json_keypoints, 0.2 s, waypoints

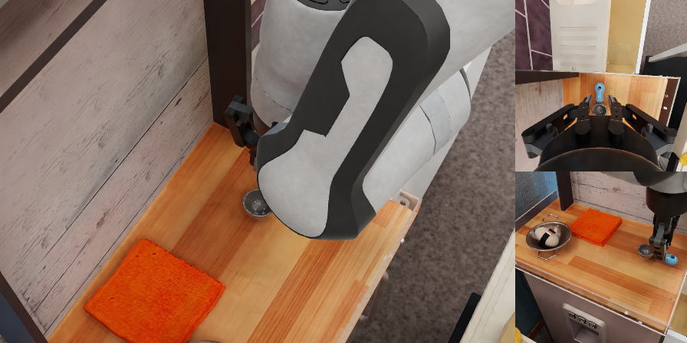R 424 -92 49, 14 -5 -99, -99 -9 -13, 35. Camera 198 302 782, 28 -44 -85, -84 -54 0
{"arm": {"points": [407.5, -86.7, 168.0, 451.4, -89.9, 53.1, 397.1, -95.0, 45.6]}}

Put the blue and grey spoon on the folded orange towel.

{"arm": {"points": [409.9, -86.9, 160.3, 454.3, -90.1, 45.5, 400.0, -95.2, 37.9]}}
